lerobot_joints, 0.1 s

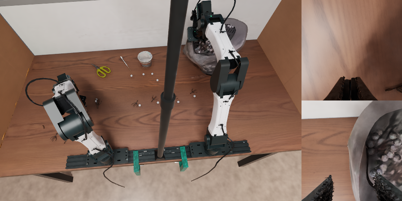R joints 2 117 119 -54 1 1, 535 -234 254, 61 0 -79, 1 -100 0, 40. L joints 25 91 54 -47 -7 -49, 243 398 72, 5 17 -98, 97 -25 0, 2. Camera -199 43 879, 51 -3 -86, -8 -100 -2
{"right_j1.pos": 2.4, "right_j2.pos": 117.5, "right_j3.pos": 119.4, "right_j4.pos": -54.2, "right_j5.pos": 0.7, "right_j6.pos": 1.1, "right_grip.pos": 45, "left_j1.pos": 25.5, "left_j2.pos": 90.6, "left_j3.pos": 54.3, "left_j4.pos": -46.9, "left_j5.pos": -7.1, "left_j6.pos": -48.7, "left_grip.pos": 2}

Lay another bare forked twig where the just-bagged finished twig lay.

{"right_j1.pos": 6.5, "right_j2.pos": 112.8, "right_j3.pos": 113.1, "right_j4.pos": -53.6, "right_j5.pos": 1.2, "right_j6.pos": 1.9, "right_grip.pos": 37, "left_j1.pos": 19.9, "left_j2.pos": 90.5, "left_j3.pos": 52.4, "left_j4.pos": -46.2, "left_j5.pos": -5.4, "left_j6.pos": -40.4, "left_grip.pos": 0}
